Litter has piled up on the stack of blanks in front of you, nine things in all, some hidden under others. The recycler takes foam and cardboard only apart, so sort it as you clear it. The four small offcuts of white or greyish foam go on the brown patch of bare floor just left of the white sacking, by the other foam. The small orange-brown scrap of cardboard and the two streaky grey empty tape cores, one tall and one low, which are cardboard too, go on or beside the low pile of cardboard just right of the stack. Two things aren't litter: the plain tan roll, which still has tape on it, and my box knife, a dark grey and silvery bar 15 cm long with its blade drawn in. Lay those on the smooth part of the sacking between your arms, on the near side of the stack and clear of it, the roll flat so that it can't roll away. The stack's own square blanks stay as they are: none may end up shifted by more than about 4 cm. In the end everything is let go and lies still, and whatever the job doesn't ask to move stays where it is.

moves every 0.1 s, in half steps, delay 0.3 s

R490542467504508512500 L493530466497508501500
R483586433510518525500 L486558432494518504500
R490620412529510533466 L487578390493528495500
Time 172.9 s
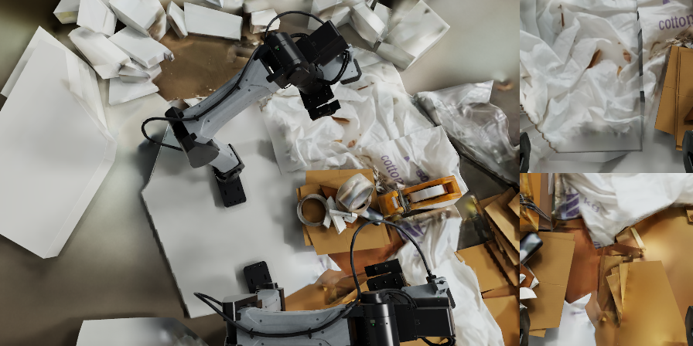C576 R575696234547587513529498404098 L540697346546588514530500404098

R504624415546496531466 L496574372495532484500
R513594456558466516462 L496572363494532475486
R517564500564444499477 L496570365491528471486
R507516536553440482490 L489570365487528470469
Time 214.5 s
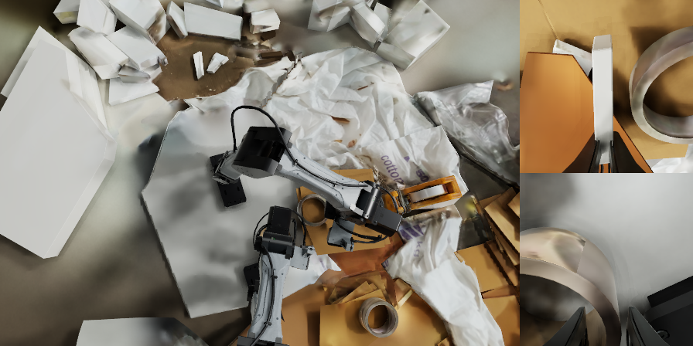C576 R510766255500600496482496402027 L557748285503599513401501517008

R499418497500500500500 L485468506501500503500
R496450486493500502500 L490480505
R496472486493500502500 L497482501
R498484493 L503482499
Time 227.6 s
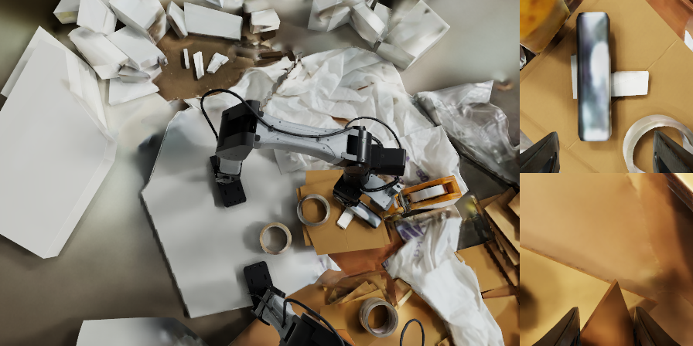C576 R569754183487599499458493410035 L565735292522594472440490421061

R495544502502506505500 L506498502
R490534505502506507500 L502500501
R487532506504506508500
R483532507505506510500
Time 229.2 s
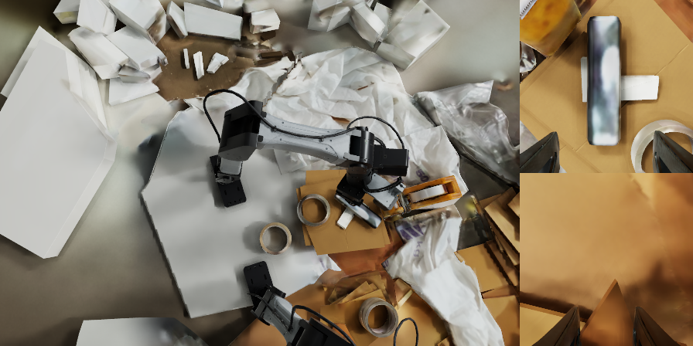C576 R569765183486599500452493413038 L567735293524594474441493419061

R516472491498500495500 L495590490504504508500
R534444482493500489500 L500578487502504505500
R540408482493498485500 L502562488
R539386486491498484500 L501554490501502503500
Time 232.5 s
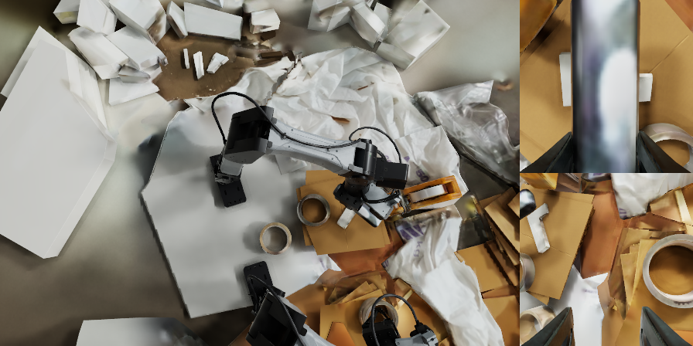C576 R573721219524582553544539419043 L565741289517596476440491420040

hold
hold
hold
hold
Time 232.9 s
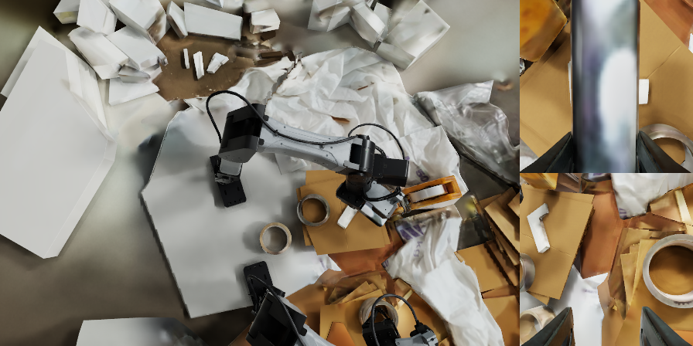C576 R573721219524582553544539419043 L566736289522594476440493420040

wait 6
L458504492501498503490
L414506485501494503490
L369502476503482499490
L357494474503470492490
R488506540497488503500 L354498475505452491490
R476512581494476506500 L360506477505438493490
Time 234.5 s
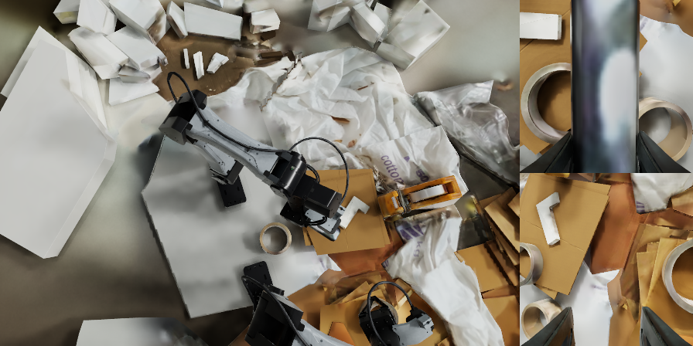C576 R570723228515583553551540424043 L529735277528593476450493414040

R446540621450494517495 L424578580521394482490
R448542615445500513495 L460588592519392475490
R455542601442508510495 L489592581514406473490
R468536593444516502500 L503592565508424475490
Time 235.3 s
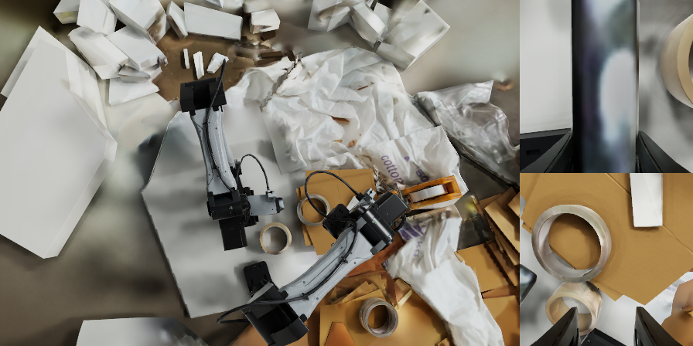C576 R549735274490599513572516433036 L496759287531594514521507403040

R516496497491518490500 L518528504504496489490
R516494503496512492500 L518516502504498489490
R513494506498506493500 L517508506504500489490
R513494506498504495500 L514506515508500490490
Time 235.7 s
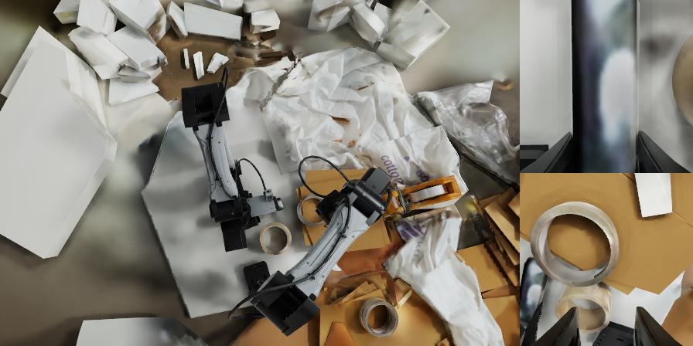C576 R546736277491600499564506424036 L496769285533594512531501405039

R513494506499502496500 L514506522512500489490
R512494508 L514504520511500491490
R509498505 L514504520511500491490
R505500504 L512504519511500491490
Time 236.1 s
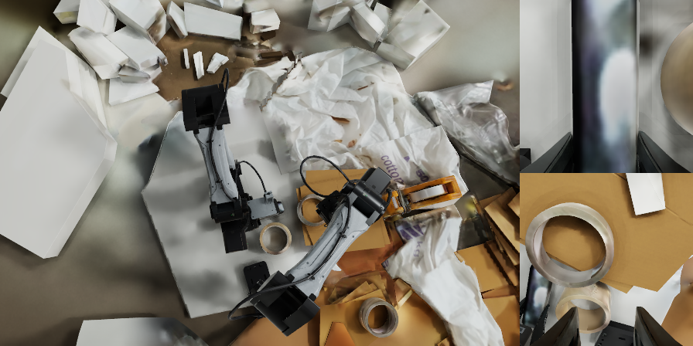C576 R547736276491600498562504422036 L497770283533594509531498405039

R503500503 L511504518510500491490
L509502511506500494490
L504500506
hold
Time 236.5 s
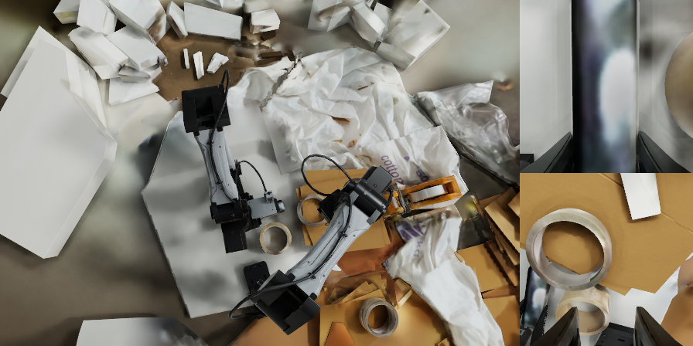C576 R548735277493600498561503421036 L498771284535593511531500405039

hold
hold
hold
R485530488492498504500 L498500499500500500516
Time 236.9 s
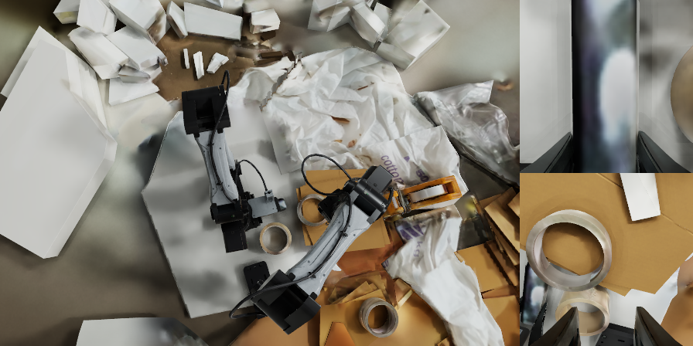C576 R548735277493600498562503421036 L499771285538592513531501405039

R472562476487498508500 L498500499500500500516
R471590473485498507500 L500500500499500502510
R480598478489500502500
R492588487494502498500 L492474474492504499500
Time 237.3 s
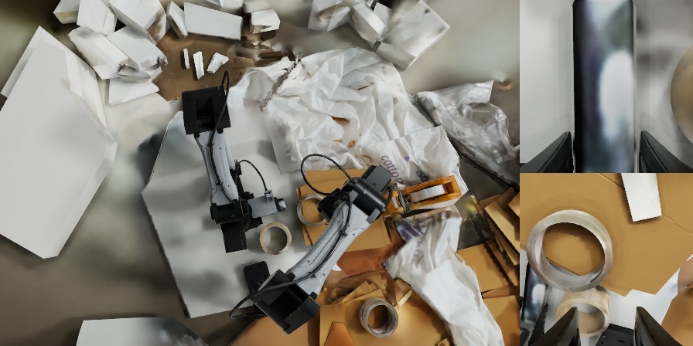C576 R547737277493600497562502422036 L499771285538592513531501405049

R494580487 L485448451484510499500
R496568488496502501500 L487414447479504499500
R495560490497502501500 L493392453477494498500
R496540494500502500500 L496402482487490500500
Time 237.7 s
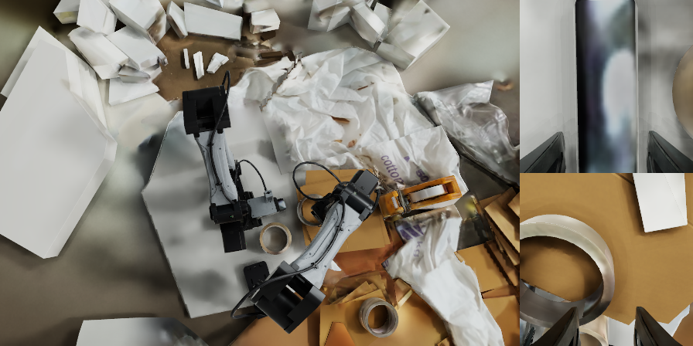C576 R546751277494600495563500422036 L498770285538592513529501404054

R497526497501502498500 L496418499493492502500
R496516494 L494450511501496503500
R491514489 L496470511501498503500
R490514486495500502494 L496484505
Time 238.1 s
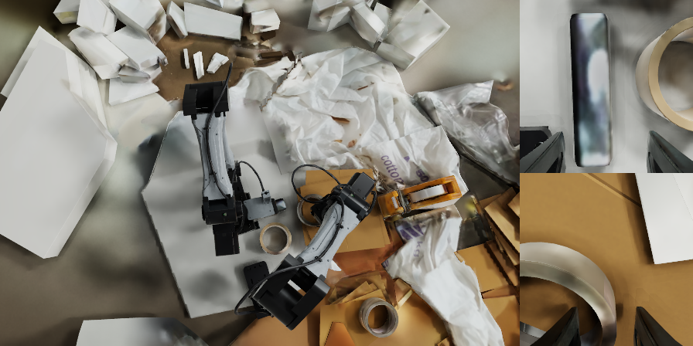C576 R548758278496600497562500422036 L496755282539592511530499405054

R490514486495500502494 L498486495
R490514486495500502488 L497486490493498502500
R493510489497500503488 L497486490495498502500
R496506492499500502488 L497486490493498502500
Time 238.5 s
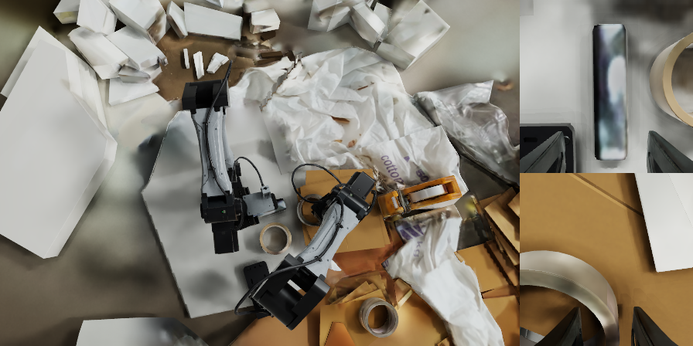C576 R548758279497600498562500421032 L496752285538591515531503405054

R499502496500500500489 L498486489493500502500
R499502497500500500491 L496490492
R500498500500500500493 L498494495
R500498500500500500495 L497498497
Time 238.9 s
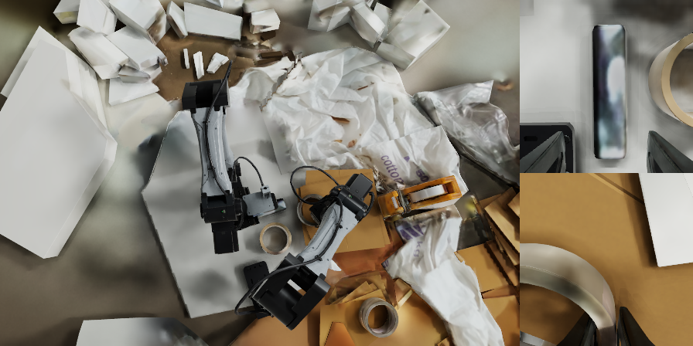C576 R547760277496600496562500421014 L496751285538591514531502405054

R502498501500500500495
R500498500500500500504
R502498501
hold
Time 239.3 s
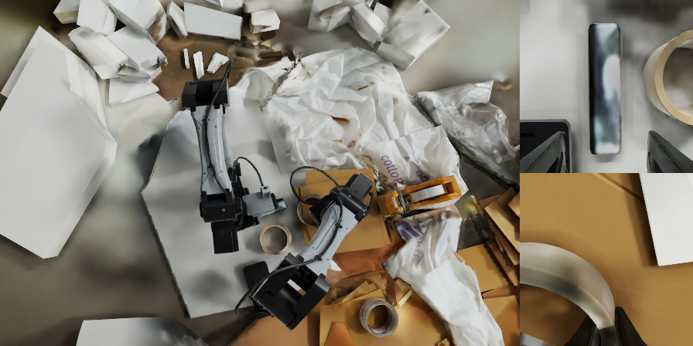C576 R547760277496600496562500421011 L496750284538592513531500405054

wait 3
R511472512506500496500
R521444526511500491500
R527404533515500488500
R527378533517500487500
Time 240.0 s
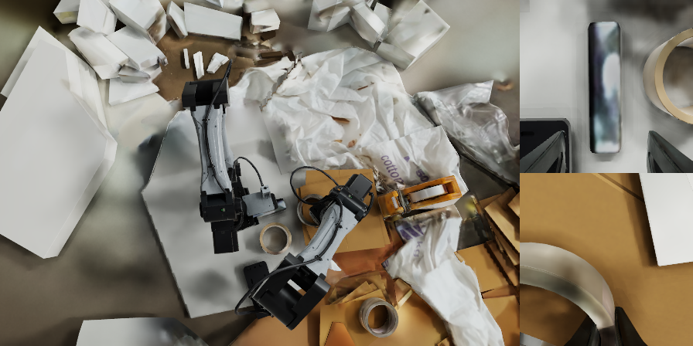C576 R547760277496600496562500421011 L496750284537592513531500405054

R515382518511500491500
R504396506508500494500
R493434491500500500500
R487462483497500503500
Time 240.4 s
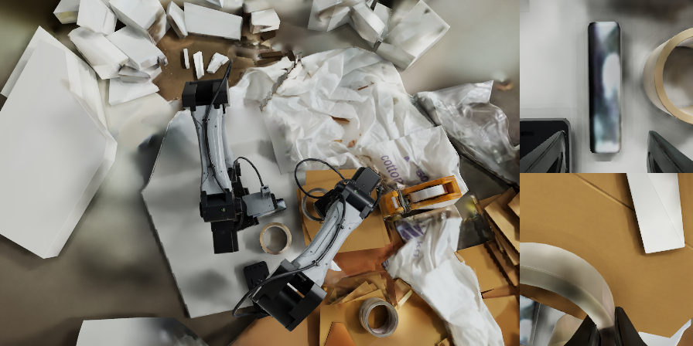C576 R549747280498600498562500421011 L496750284537592513531500405054

R491478489
R500480500
R503480503506500496500
R503480503506500496500
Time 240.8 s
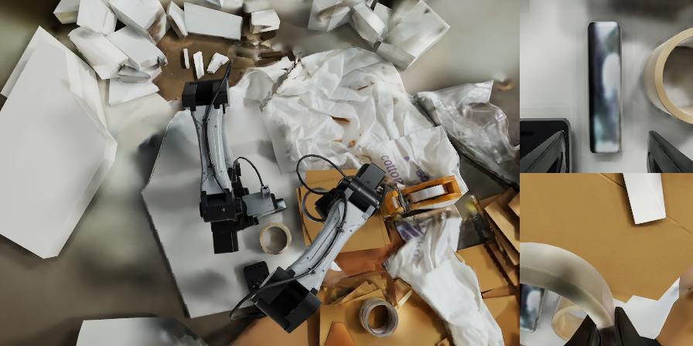C576 R547739277495600495562499422011 L496750284537592513531500405054

R503482503506500496500
R502482505506500496500
R503484503506500496500
R503488503
R502494501
hold
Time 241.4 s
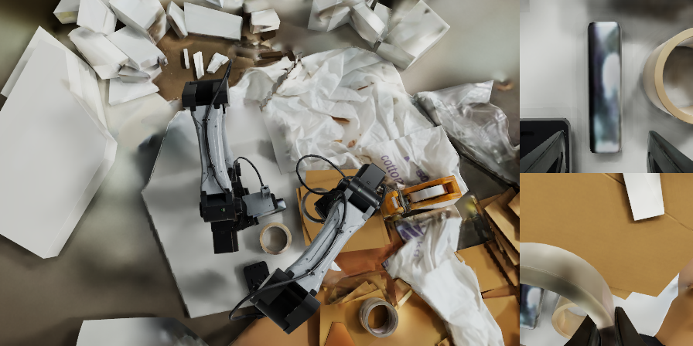C576 R547738277495600496562499422011 L496750284537592513531500405054

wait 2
R516500467499516502500
R531500435499530504500
R549502390500554506500
R550510363501568511500
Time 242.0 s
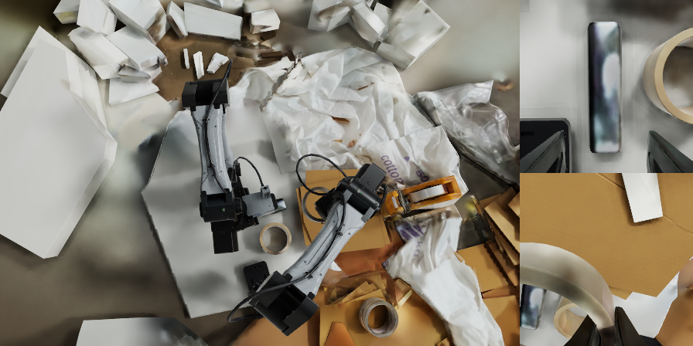C576 R547737277497600497561500421011 L496750284537592513531500405054

R547516347501578515500 L536478493496478501500
R541520349502582518500 L572456487490458503500
R532520352506588519500 L617446485492452510500
R524522356507594522500 L641450491497460520500
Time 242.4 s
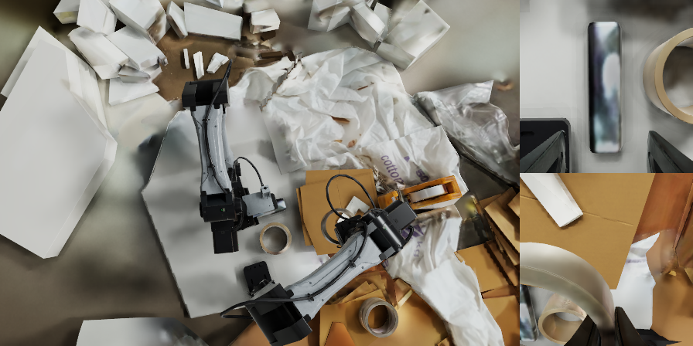C576 R558734258496600499532501405011 L496750284537592512533500405054

R508526361509590522500 L655464498497474527500
R500530367509586522500 L661474499491484531500
R450538394511568518500 L663486499485488531500
R403542418511552517500 L668494499479486531500
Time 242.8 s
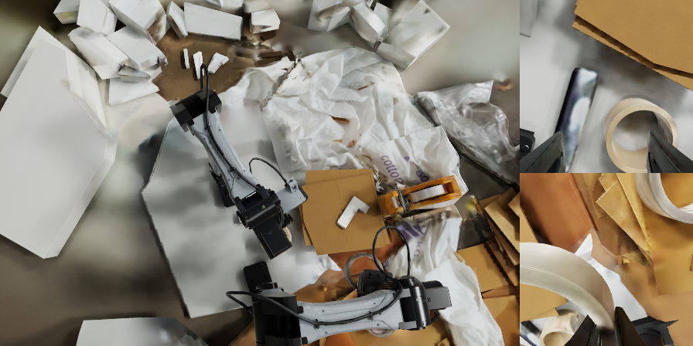C576 R565735230492600505480503402011 L517739282529594517562496421054

R387558459514534515500 L661504500475486529500
R402566483513520511500 L656508501472484526500
R440578503512506508500 L613512497475486523495
R464584511512496508500 L578514495478490522495
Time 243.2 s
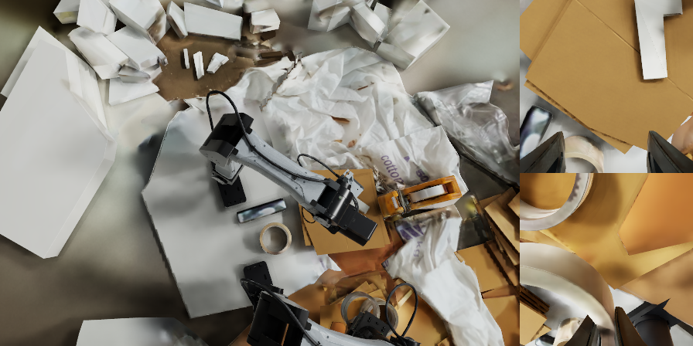C576 R555740210486598513442502419011 L548734282515598513574498433054

R486574510508494503500 L523514493484494522500
R495564507506496502500 L495514496489498519500
R501546503504498499500 L485514499492500516500
R503534503504498499500 L494514500494500511500
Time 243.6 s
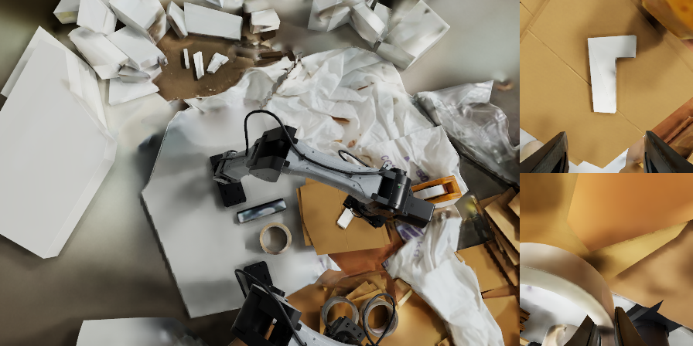C576 R546750208485598516438503422011 L567734283503600504580500440050

R498526506506498502500 L500516500495500507500
R490524509506500506500 L501516503497498508500
R488524511508500507500 L501518504497498508500
R488522511508500507500 L501518504497498508500
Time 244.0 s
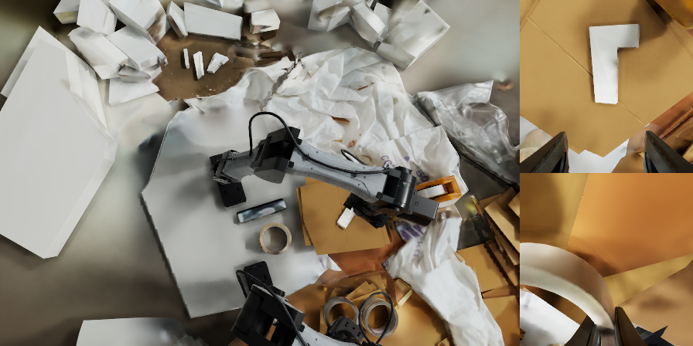C576 R549754207489598514439504421011 L566733282498600501580502440050

R488522511508500507500 L501516504498500506500
R488522511508500507500 L499512502
R490518509506500506500 L499508502
R496510505 L499506502
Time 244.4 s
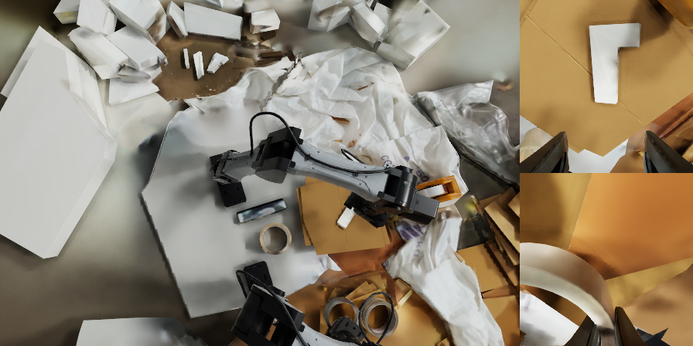C576 R549755207489598514439505421011 L566734282496600500581503441050

R499504502 L499506502
L497504501
L497504501
L497504501
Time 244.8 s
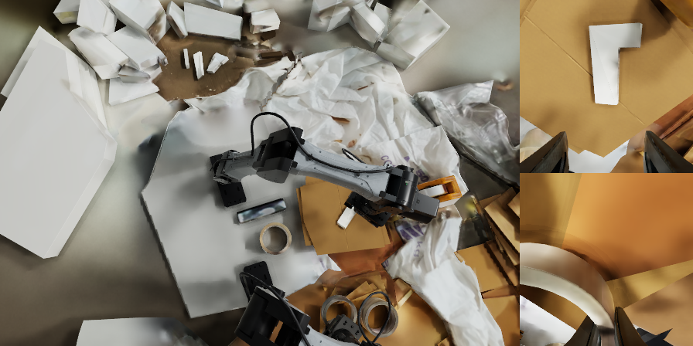C576 R548757208487598517438505421011 L566735282495600499580503440050

L497502501
hold
hold
R498500499500500500516 L472534503507502509500
R498500499500500500516 L446566504514502515500
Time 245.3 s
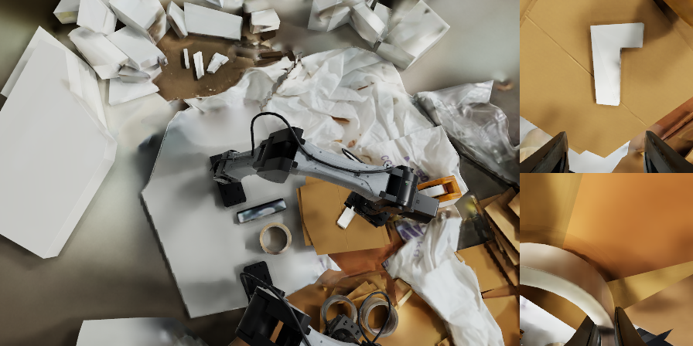C576 R548757208486598517438505421011 L566735282495600499580504440050

R500500500500500500510 L456584504516502508500
L483574500517502489500
R517474487496500492500 L508556503512498479500
R536448476494502487500 L518542508512494477500
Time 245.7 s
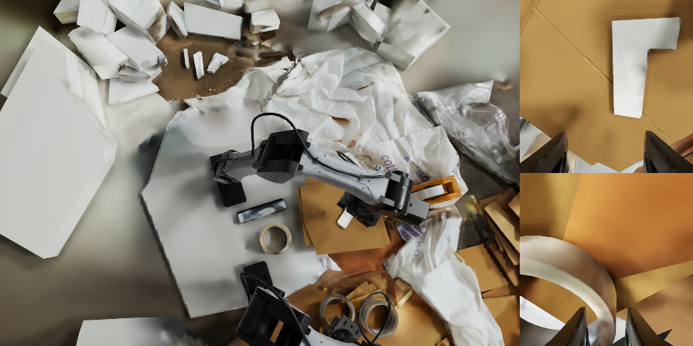C576 R547757208486598517438505421026 L560746284485599503579514440050

R541414472491500484500 L523524508507494479500
R538394477493498485500 L521526507506496483500
R514402490496498492500 L514520507506498487500
R501414496497498497500 L520518503506498487500
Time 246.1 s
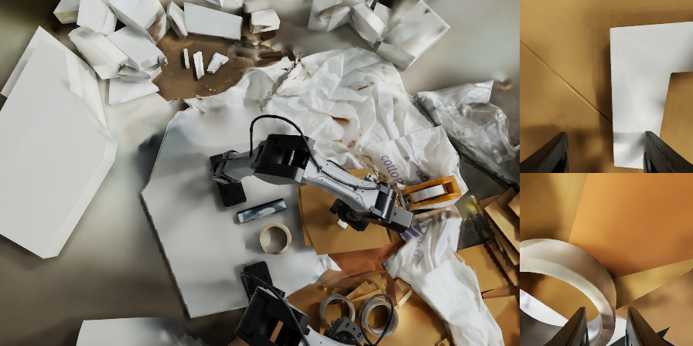C576 R549754206489598516438506422026 L561759283492599506580510441050

R490440503500500500500 L513518505509498493500
R488460504499500502500 L506516506510498497500
R492474504 L500508506509498499500
R501478498 L503500503505498498500
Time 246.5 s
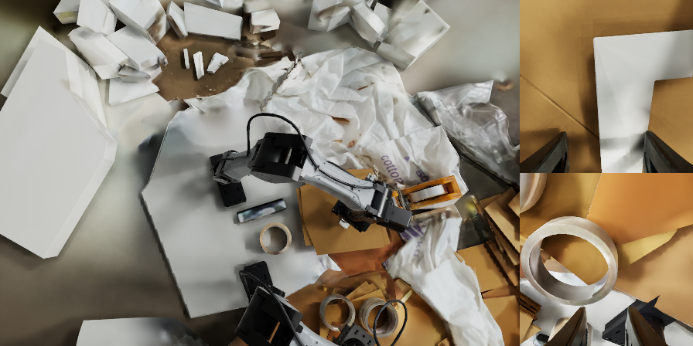C576 R550741206487598517439506421026 L564761282499600505580504441049

R506480496496500492500 L503500503505498498495
R506480496496500492500 L502500501505498498495
R506480496496500492500 L504500501505498498490
R505480498496500494500 L502500501503500497490
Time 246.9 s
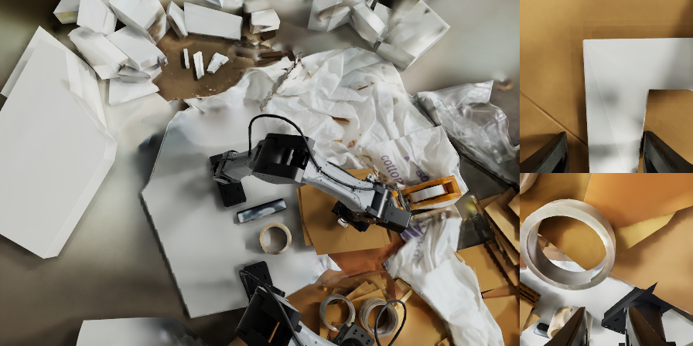C576 R548739207484597519438505421026 L564762283499600506581505441048

R505484498496500494500 L501500498503500499490
R503490499 L499500497500500500490
R501496498 L499500497500500500490
L499500497500500500490
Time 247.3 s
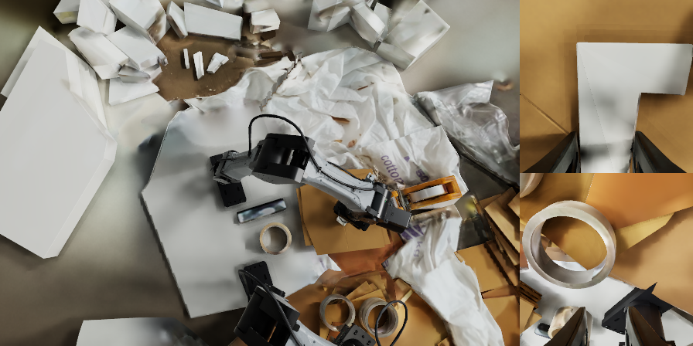C576 R549737206486597518438505421026 L564762284500600508581505442035

L499500497500502500495
L499500497498502499495
L510478495497500497495
L520456490494500492505
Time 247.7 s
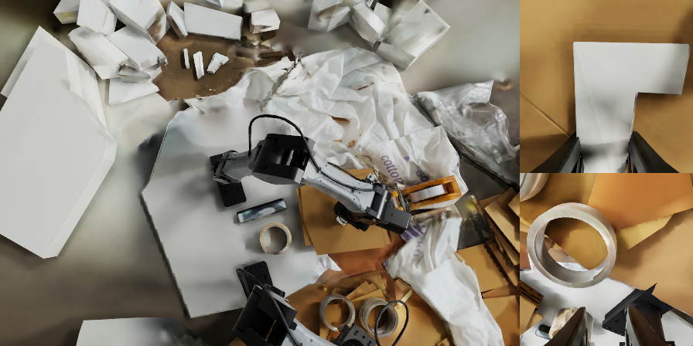C576 R549737206488598517439506421026 L565762284500600509581505442031

L527426488494500487500
L530404487492500487500
L530386487493500485500
L530376487491500484500
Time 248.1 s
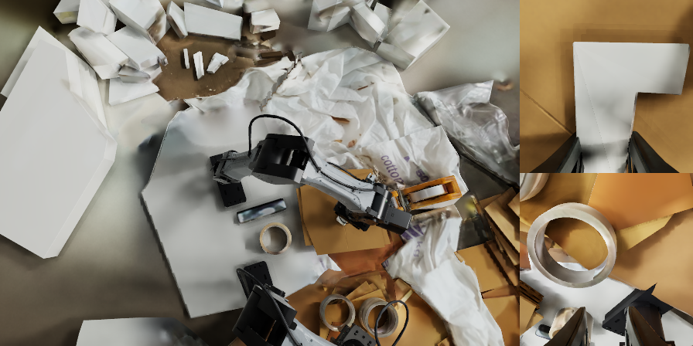C576 R549737206488598517439506421026 L565761283500600509581505442031

L518386491494500487500
L503404497496500492500
L491436501498500499500
L489456502498500499500
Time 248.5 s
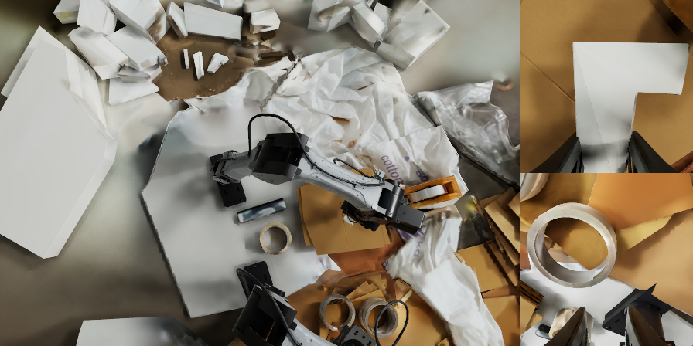C576 R549737206488598517439506421026 L567747283502600509581504442032

L496470501
L501474498
L503474497496500494500
L503474497496500494500
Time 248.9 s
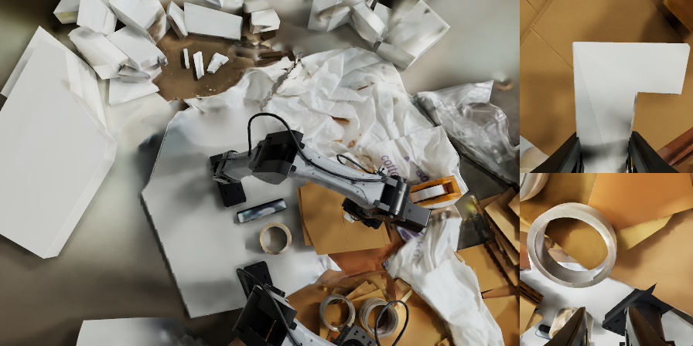C576 R549737206488598517439506421026 L565740283499599510581507442031

L503474497496500494500
L505474498496500494500
L505476498496500494500
L503480497496500494500
L501486498
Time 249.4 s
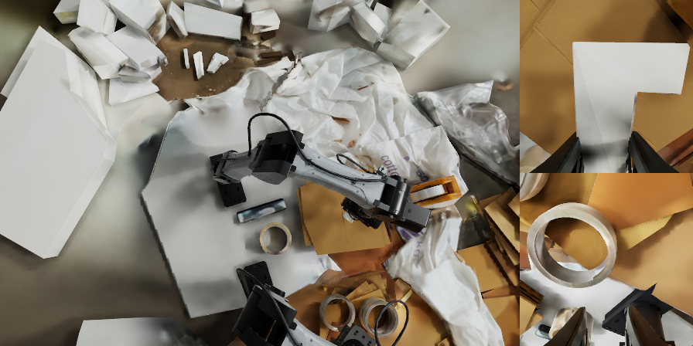C576 R549737206488598517439506421026 L565740283498599510581507442031

L500486500
L500488500
L500492500
hold
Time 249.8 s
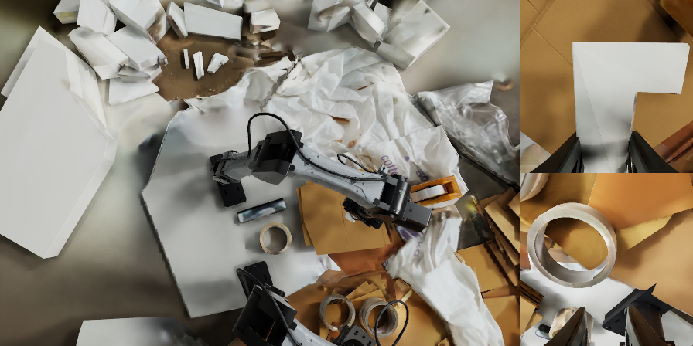C576 R549737206488598517439506421026 L565738283500600509581506442031

hold
hold
hold
L481502536501492503500
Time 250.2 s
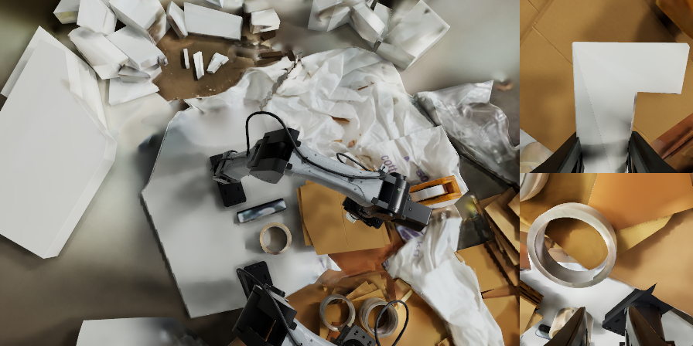C576 R549737206488598517439506421026 L565737283501600508581504442031

L464502572502482505500
L446504619502468505500
L442510649501458504500
L440514657501454503500
L438518656499452502500
L431522650499454502500
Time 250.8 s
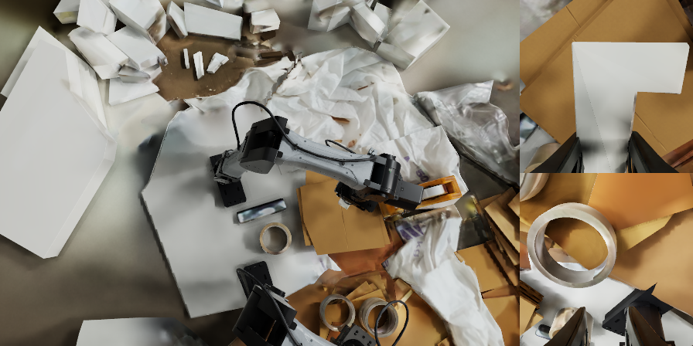C576 R549737206488598517439506421026 L559735295499600508587505452031

L426524648499454504500
L419526643498454506500
L416526640498454506500
L407528635496452505500
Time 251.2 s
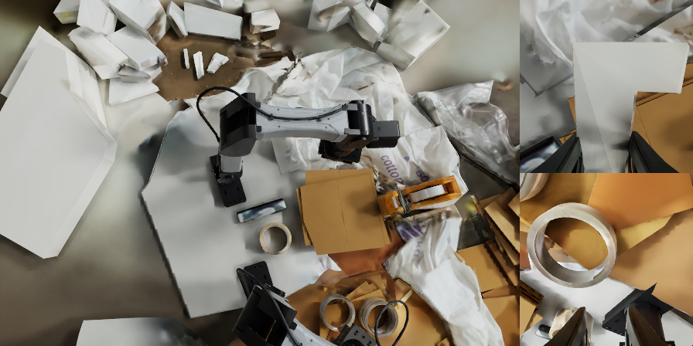C576 R549737206488598517439506421026 L549735323499600507598502481031

L401530629496452505500
L391532621494452506500
L385534613494454506500
L376538601494458504500
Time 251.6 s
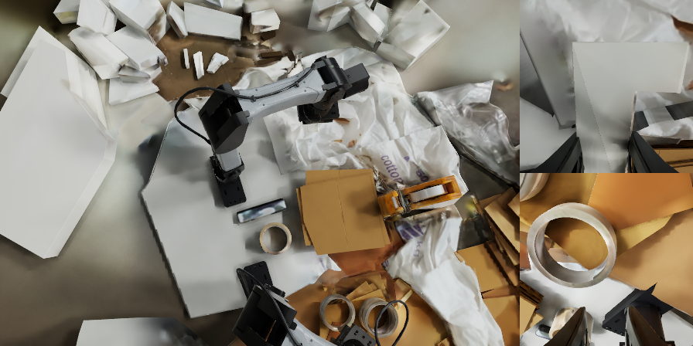C576 R549737206488598517439506421026 L536736348498600506599501513031

L369540592494462504500
L359542578492466504500
L356544569490466503500
L350550550489468502500
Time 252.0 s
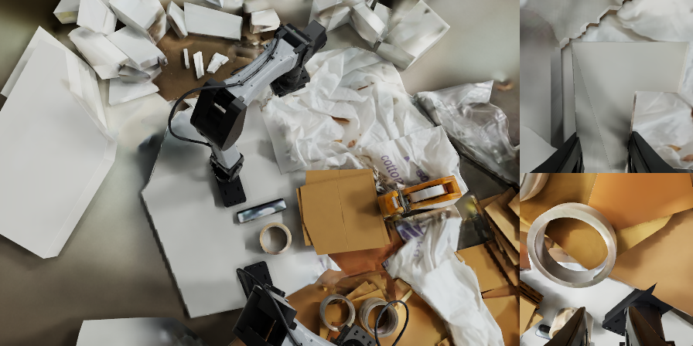C576 R549737206488598517439506421026 L516739369496600505590501543031

L348556536489468502500
L345564527485468501500
L346568523485466499500
L346568523486468497500
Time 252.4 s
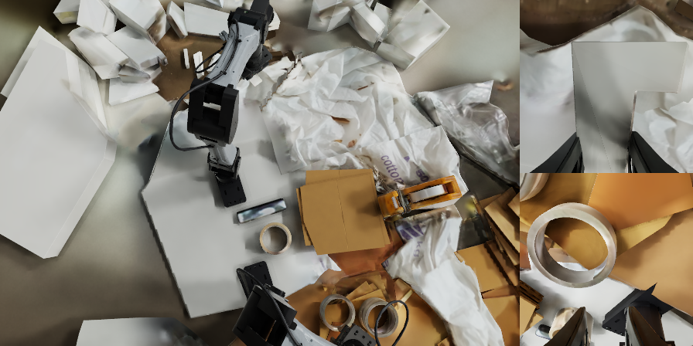C576 R549737206488598517439506421026 L491741383496600506576499565031

L347566526489468496500
L357566527489470496500
L368564533493472495500
L415582513489482494500
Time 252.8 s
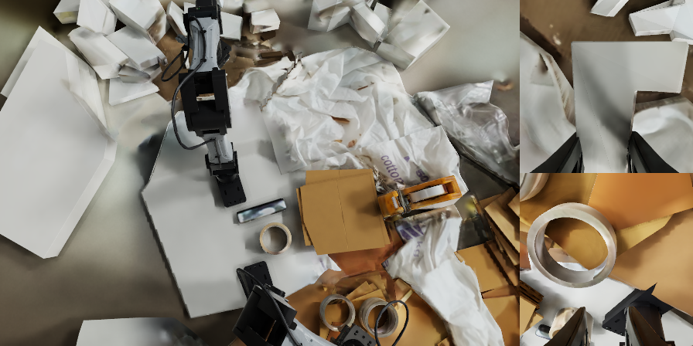C576 R549737206488598517439506421026 L464747389495600503557500582031

L454600493486490493500
L486608487486500493500
L498616480486504493500
L502606482487502494500
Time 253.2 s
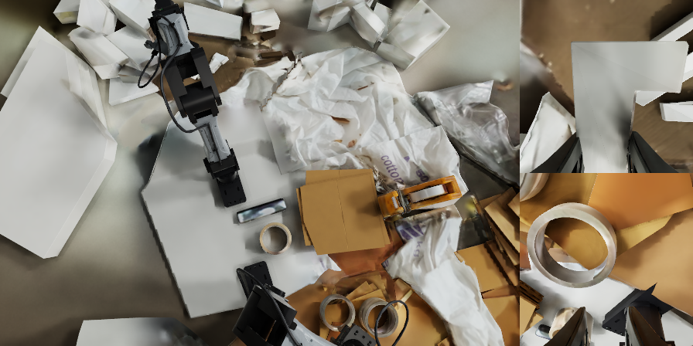C576 R549737206488598517439506421026 L444756394496600501543501590031

L501592484491502495500
L499568489492500497500
L498552489494500498500
L499544485492500497500
